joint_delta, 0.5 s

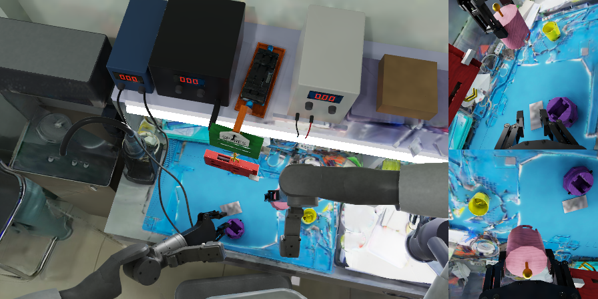R joints 112 36 -127 -116 -6 -5 59, 353 -126 217, 15 -2 -99, 10 99 0, 55. L joints -41 63 91 -120 -12 5 3, 324 26 155, 44 -77 -46, -83 -16 -53, 24. Camera 127 42 1163, 37 -3 -93, -8 -100 0

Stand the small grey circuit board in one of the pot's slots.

R500500500500500500500490 L478441475726270338265520
